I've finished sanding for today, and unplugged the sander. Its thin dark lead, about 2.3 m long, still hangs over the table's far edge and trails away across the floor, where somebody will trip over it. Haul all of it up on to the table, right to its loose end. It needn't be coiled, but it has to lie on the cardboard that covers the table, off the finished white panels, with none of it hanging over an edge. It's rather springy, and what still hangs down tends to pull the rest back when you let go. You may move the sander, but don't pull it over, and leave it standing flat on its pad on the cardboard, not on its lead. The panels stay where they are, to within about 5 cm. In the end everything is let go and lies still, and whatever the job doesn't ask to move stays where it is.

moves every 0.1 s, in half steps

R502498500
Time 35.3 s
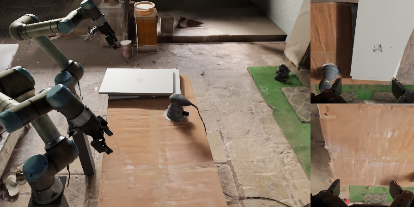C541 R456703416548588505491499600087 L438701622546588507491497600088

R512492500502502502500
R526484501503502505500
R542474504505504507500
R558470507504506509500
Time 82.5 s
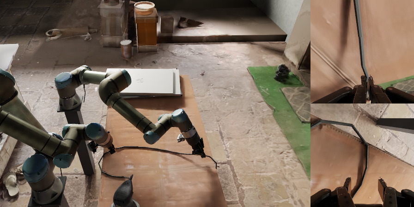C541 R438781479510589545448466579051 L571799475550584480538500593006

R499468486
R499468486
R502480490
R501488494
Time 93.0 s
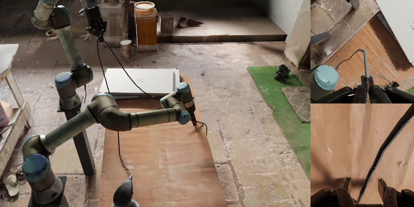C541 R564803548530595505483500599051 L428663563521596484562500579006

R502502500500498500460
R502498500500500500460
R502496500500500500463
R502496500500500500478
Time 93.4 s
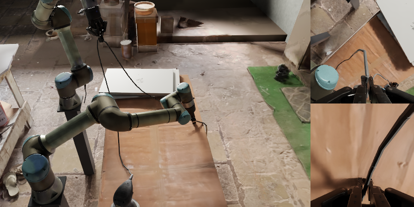C541 R564803548530595505483500599008 L428663563521596484562500579006

R502496500500500500489
R502498500500500500493
R500498500500500500493
R500500500500500500493
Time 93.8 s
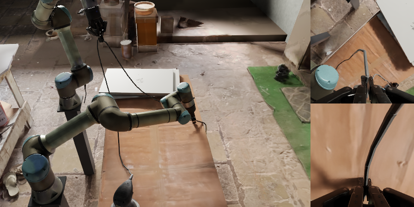C541 R565803548530595505483500599006 L428663563521596484562500579006

hold
hold
hold
hold
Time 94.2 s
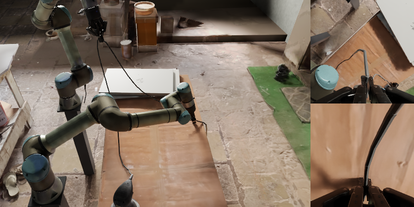C541 R565803548530595505483500599006 L428663563521596484562500579006

R496488499
R492476499
R490472498
R494482501
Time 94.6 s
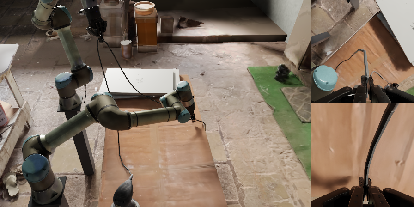C541 R564800548530595505483500599006 L428663563521596484562500579006

R498494502
hold
hold
hold
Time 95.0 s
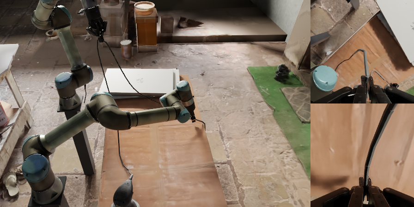C541 R563799548530595505483500599006 L428663563521596484562500579006

hold
hold
R499484494
R496444477500508500493
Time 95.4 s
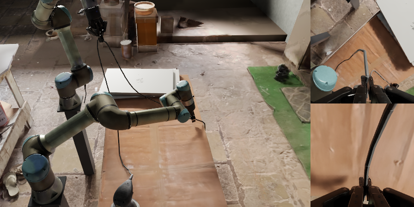C541 R563798548530595505483500599006 L428663563521596484562500579006

R491386451502516502493
R481330419502526502493
R463286395501532504493
R438256373499538504493
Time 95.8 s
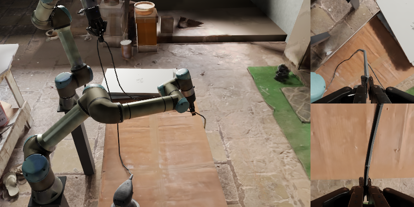C541 R558767534529596501499499600006 L428663563521596484562500579006

R413236356501542504493
R437326401500526502493
R418328395502528502493
R388320381500532502493
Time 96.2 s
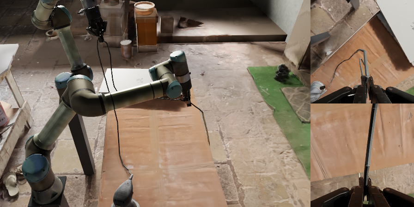C541 R544731513526596496519499598006 L428663563521596484562500579006

R398338393500530502493
R387352397500530500493
R366358391500532502493
R378372402500528500493
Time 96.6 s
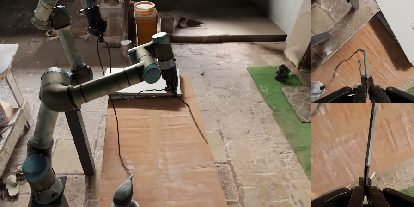C541 R521701493525596490538499592006 L428663563521596484562500579006

R382392413500524502493
R375406416500524502493
R340386397500530502493
R374422426500524500493
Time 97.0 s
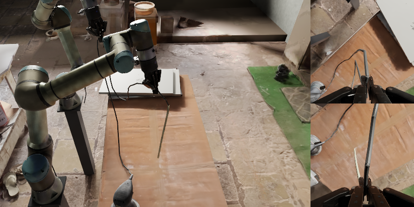C541 R498683478522597487552500585006 L428663563521596484562500579006

R421456453500514500493
R465482479500506500493
R493496495
hold
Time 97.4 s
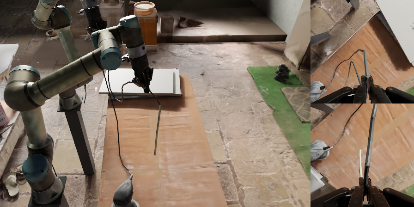C541 R490679474522597486556500583006 L428663563521596484562500579006

hold
hold
hold
hold
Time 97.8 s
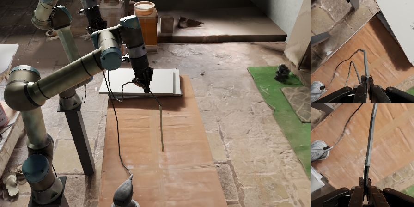C541 R491679474521597486556500583006 L428663563521596484562500579006

hold
hold
hold
hold
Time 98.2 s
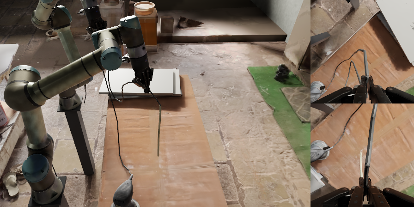C541 R491679474521597486556500583006 L428663563521596484562500579006

hold
hold
hold
hold
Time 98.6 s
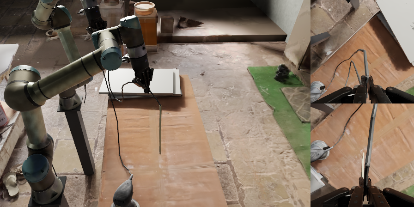C541 R491679474521597486556500583006 L428663563521596484562500579006

hold
hold
L507502493
L529510477
L561526455
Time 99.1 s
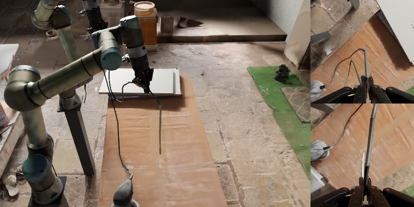C541 R491679474521597486556500583006 L431664561521596484562500579006

L598544433
L628566416
L654588405
L675614402498498500495
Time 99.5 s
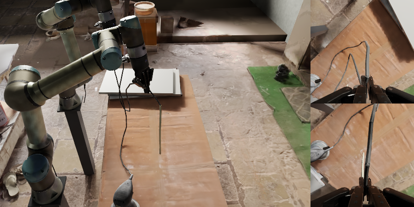C541 R491679474521597486556500583006 L455676546521596484561500579006

L693640406
L701668417
L702692432498498500495
L699716450
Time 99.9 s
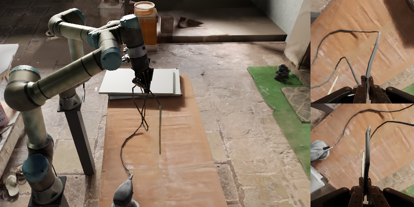C541 R491679474521597486556500583006 L491707531522596482560501580006

L689730470498498498495
L673742490498500498495
L651746510498498498495
L628744524498498498495
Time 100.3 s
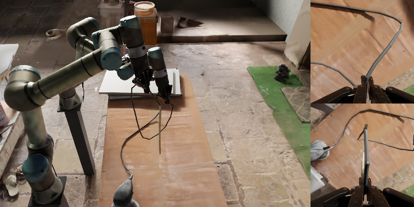C541 R491679474521597486556500583006 L521749529524595482560501580006

L605732536
L584714542
L563690544498500498495
L543656541
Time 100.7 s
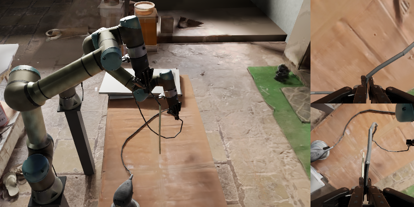C541 R491679474521597486556500583006 L536786536526595481559500581006

L526618533
L514572521
L504534509
L500510502
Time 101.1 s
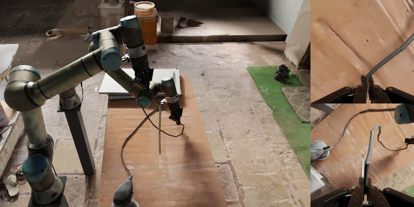C541 R491679474521597486556500583006 L539798540526595481559500581006

hold
hold
hold
hold
R504504499
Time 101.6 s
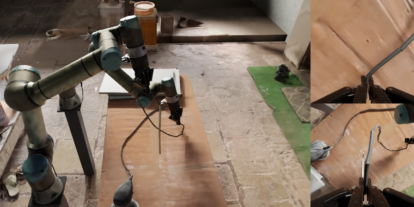C541 R491679474521597486556500583006 L539799540526595481559500581006

R513514496500496502493
R530530491502492502493
R545550488501486504493
R558568482503482505493
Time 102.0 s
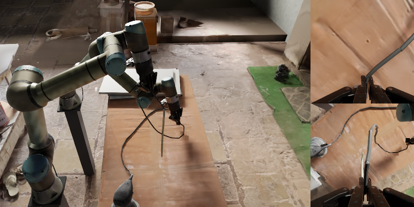C541 R496685472521597487551500586006 L539799540526595481559500581006

R567582478503476507493
R577596470503472507493
R585608461503470505493
R586620453505468505493
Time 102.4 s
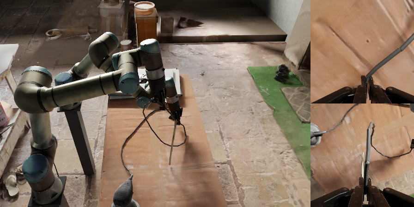C541 R510702466519598493536500593006 L539799540526595481559500581006

R586632445505464505493
R583640438506460503493
R578646429506460501493
R570648421506460499493
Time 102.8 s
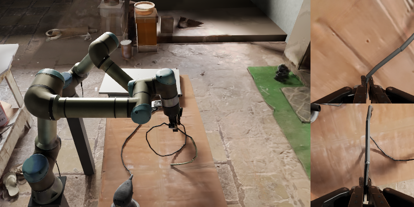C541 R525727455519598501512497599006 L539799540526595481559500581006

R560652418506458499493
R551654414505456495493
R541650412505458493493
R529646412506458491493
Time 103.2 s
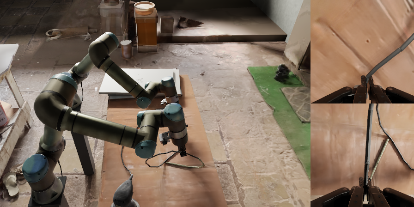C541 R534754439521597509486494599006 L539799540526595481559500581006

R518640414503460493493
R507634418504460491493
R500626423502464488493
R493614429502464488493
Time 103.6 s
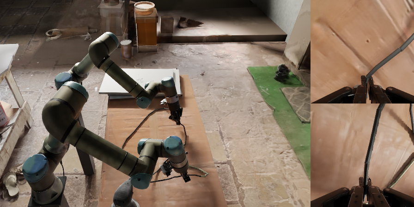C541 R536777424524596516462494592006 L539799540526595481559500581006

R487602437500468488493
R484590444500470488493
R481580452500476488493
R481566462500478490493
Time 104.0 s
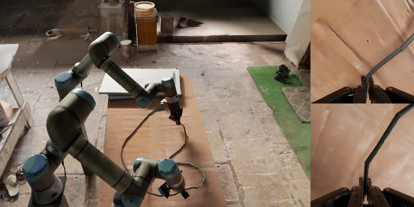C541 R534793414528594521446497584006 L539799540526595481559500581006

R483552470500484492493
R488538479499486494493
R490524488499492496493
R495512495
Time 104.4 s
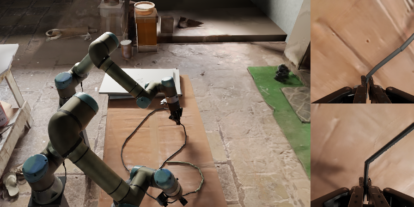C541 R532799410530593522440500580006 L539799540526595481559500581006

R496504499
hold
hold
hold
hold
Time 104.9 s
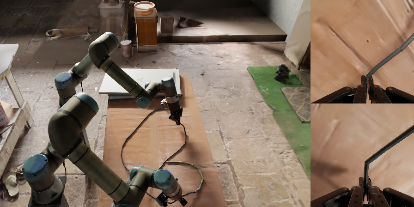C541 R531799410530593522440500580006 L539799540526595481559500581006

R500500502502500500540 L500500500500500500540
R500498502500500500540 L500500500500500500540
R496488497500500500540 L497488504500500500540
R493476495500500500535 L493476505500500500534
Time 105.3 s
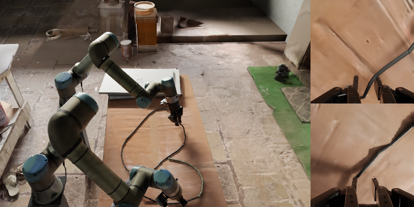C541 R531798410530593522440500580034 L538798540526595481559500581037

R491468494500500500523 L490466508500500500522
R489468492500500500511 L493462507500500500509
R491468492 L493462507
R489468492 L493462507
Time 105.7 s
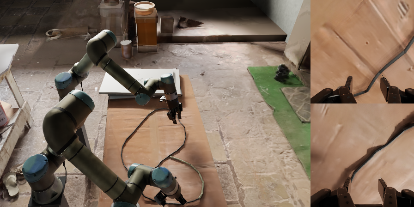C541 R529793408530593522440500580051 L537793541525595481559500581053

R489466492 L493460507
R491470492 L493466507
R491470492 L493464505
R491470494 L493464507
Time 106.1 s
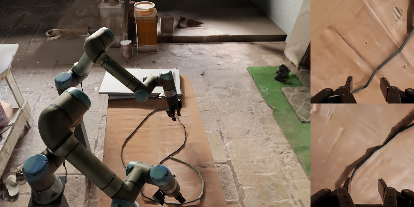C541 R527788407530593522440500580051 L535788542525595481559500581053

R489466492 L493462507
R491466492 L492464509
R491468492 L493464507
R491468492 L491462506
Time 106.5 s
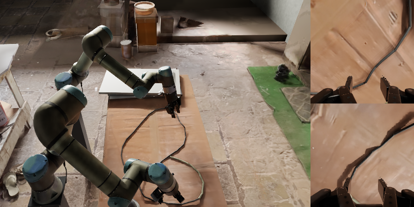C541 R526782406530593522440500580051 L534782544525595481559500581053

R491466492 L491462506
R491468492 L493464507
R493468493 L493466507
R493466493 L493464507
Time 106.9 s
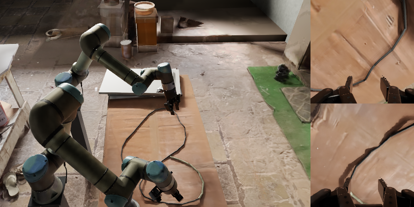C541 R524777405530593522440500580051 L532777545525595481559500581053

R493464493 L493462507
R491464492 L491462506
R492466490 L491462506
R492466490 L491462506
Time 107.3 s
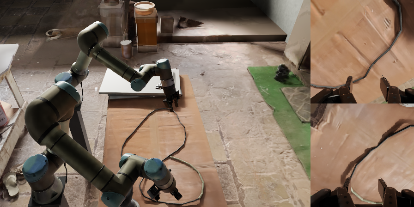C541 R522771403530593522440500580051 L531771546525595481559500581053

R491466492 L493462507
R493468493 L493464507
R497478495 L497474506
R500488498 L500484502
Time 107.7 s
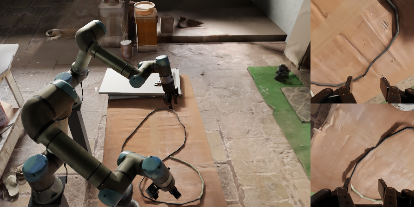C541 R521767402530593522440500580051 L529767547525595481559500581053

R500496500 L502494500
L500494498
L500494500
L500496500
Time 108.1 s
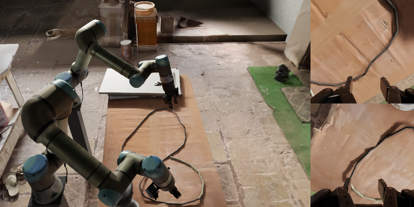C541 R521767402530593522440500580051 L529766547526595481559500581053

hold
hold
hold
hold
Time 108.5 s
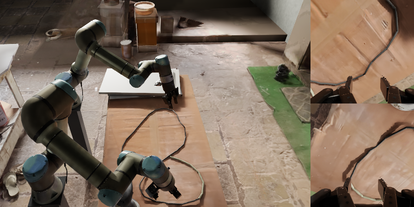C541 R521767402530593522440500580051 L529766547526595481559500581053

hold
hold
hold
hold
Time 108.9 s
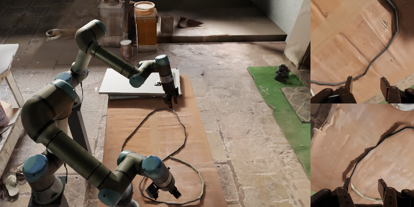C541 R521767402530593522440500580051 L529766547526595481559500581053

hold
hold
hold
hold
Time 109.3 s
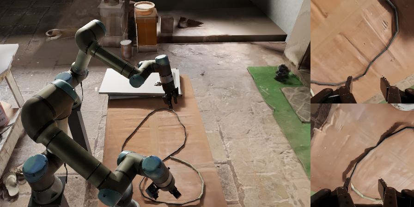C541 R521767402530593522440500580051 L529766547526595481559500581053

done
